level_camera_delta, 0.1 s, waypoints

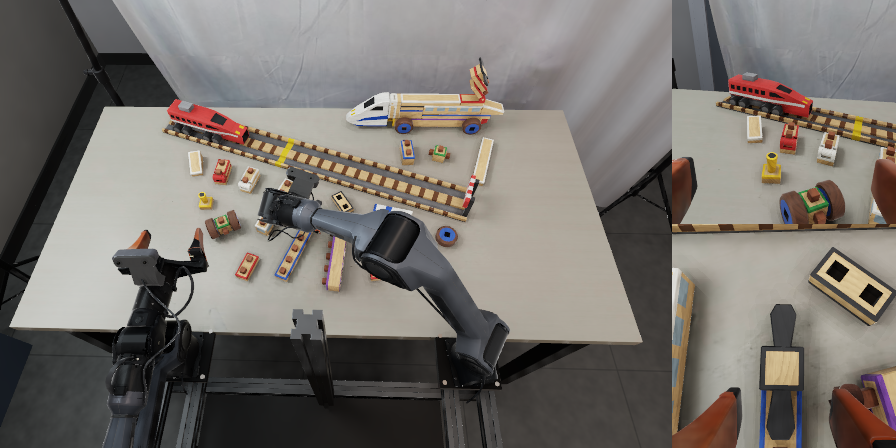R -83 835 510, 18 88 45, 92 1 -39, 52. L -339 713 390, 0 13 99, 100 -4 0, 100. Camera 903, -1 86 50, 100 2 0

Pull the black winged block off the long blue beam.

R497500502501500500499
